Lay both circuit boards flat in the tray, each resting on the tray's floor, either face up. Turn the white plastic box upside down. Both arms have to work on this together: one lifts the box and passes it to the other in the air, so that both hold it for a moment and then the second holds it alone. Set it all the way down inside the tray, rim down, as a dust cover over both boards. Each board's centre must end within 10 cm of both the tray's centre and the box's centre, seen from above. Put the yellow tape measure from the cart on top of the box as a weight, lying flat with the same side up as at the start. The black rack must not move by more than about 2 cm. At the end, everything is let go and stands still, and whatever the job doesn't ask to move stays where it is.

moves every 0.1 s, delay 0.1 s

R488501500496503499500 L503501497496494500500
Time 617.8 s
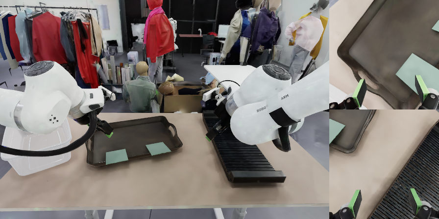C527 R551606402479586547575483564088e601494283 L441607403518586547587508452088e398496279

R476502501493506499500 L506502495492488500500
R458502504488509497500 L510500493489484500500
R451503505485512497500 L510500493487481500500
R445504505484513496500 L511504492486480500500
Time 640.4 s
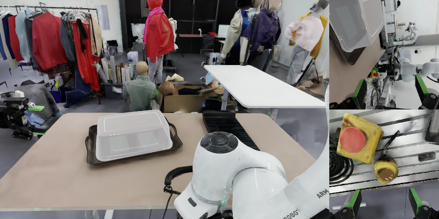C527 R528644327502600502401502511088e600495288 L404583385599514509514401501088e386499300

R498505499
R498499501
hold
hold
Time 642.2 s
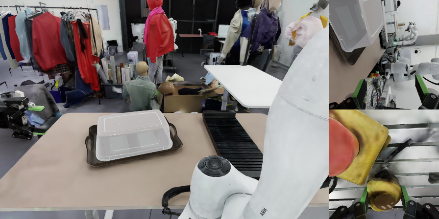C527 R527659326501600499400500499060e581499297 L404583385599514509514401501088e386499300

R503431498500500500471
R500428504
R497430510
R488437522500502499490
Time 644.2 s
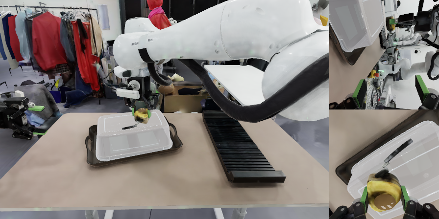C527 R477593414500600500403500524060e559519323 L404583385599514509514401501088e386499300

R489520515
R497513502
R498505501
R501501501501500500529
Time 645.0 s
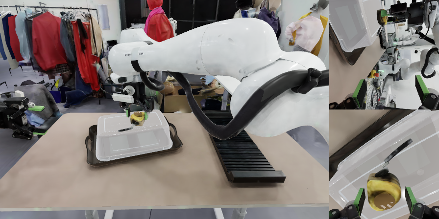C527 R473601420501600499403501525085e553530330 L404583385599514509514401501088e386499300

R500470500
R511454489
R522451479
R525463476
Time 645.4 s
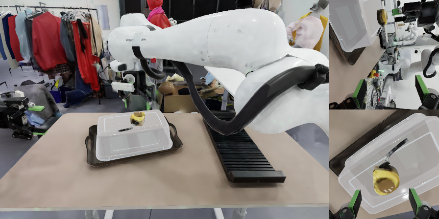C527 R475587418500600499403500524088e555527328 L404583385599514509514401501088e386499300

R520476479
R509494492
R502500499
R500502501
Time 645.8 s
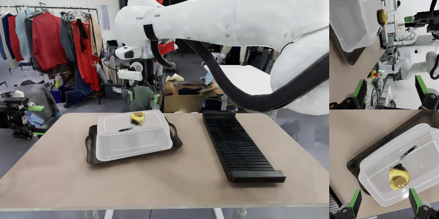C527 R482578411500600499403501524088e562516321 L404583385599514509514401501088e386499300

hold
hold
hold
hold
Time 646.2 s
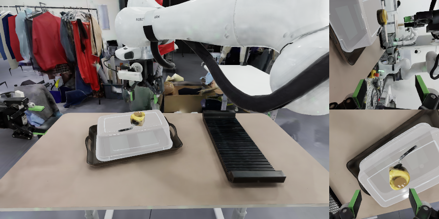C527 R482578411500600499403501525088e562516321 L404583385599514509514401501088e386499300

hold
hold
hold
hold
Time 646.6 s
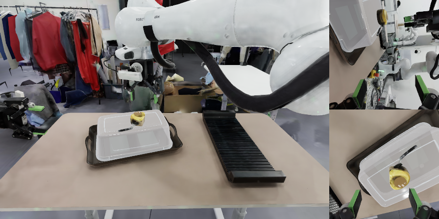C527 R482578411500600499403501525088e562516321 L404583385599514509514401501088e386499300

hold
hold
hold
hold
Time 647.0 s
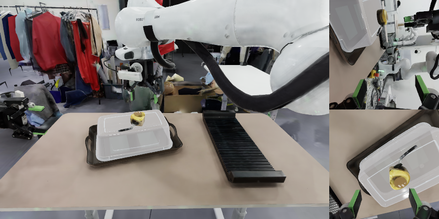C527 R482578411500600499403501525088e562516321 L404583385599514509514401501088e386499300

hold
hold
hold
hold
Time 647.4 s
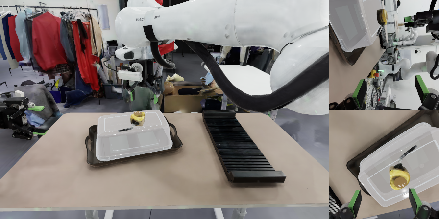C527 R482578411500600499403501525088e562516321 L404583385599514509514401501088e386499300

done
